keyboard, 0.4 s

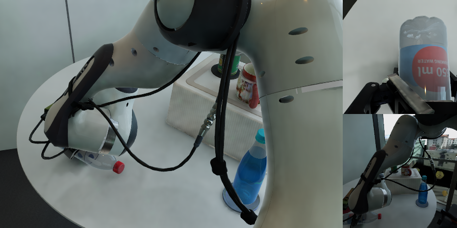R -217 682 673, -43 87 25, 51 0 86, 63. Camera 702, 5 62 78, 100 -8 0

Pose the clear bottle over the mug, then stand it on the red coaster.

> d16 r47 w5 q1 x41
